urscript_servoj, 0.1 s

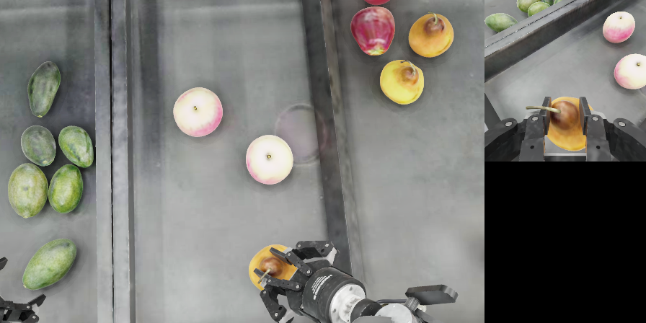R joints 9 -6 32 89 22 -29 4, 283 23 151, 43 59 -69, 80 -60 -1, 35. L joints -9 52 -23 -58 -54 -21 28, 262 399 110, 49 -42 -76, 65 76 0, 80. Camera 110 63 1274, 28 0 -96, 1 -100 0
servoj([0.1582, -0.1033, 0.5521, 1.5457, 0.3763, -0.5138, 0.0644]) # right
rq_move(153) # right
servoj([-0.1625, 0.9029, -0.4046, -1.0108, -0.9419, -0.3673, 0.4911]) # left
rq_move(22) # left

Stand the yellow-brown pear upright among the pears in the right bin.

servoj([0.1325, -0.2398, 0.5991, 1.6606, 0.4079, -0.5061, 0.0241]) # right
rq_move(255) # right
rq_move(21) # left
